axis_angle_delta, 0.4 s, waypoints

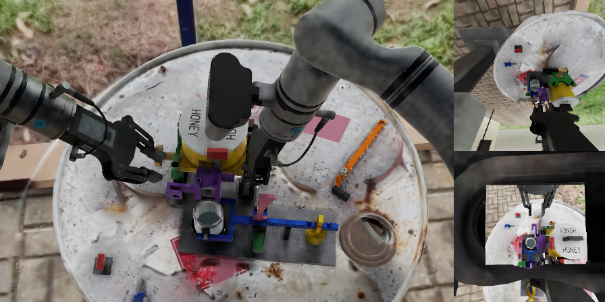R 396 14 141, 2 25 -97, 100 -3 1, 15. L 374 145 190, -3 -70 -71, 100 -4 0, 27. Camera 12 29 846, 51 2 -86, 4 -100 0

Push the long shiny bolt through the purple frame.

right position: 0.0 -0.2 1.0; rotation: 0.91 -0.02 0.42 0.3; gripper: 1.6
left rotation: -0.01 -0.74 -0.67 0.1; gripper: 2.7
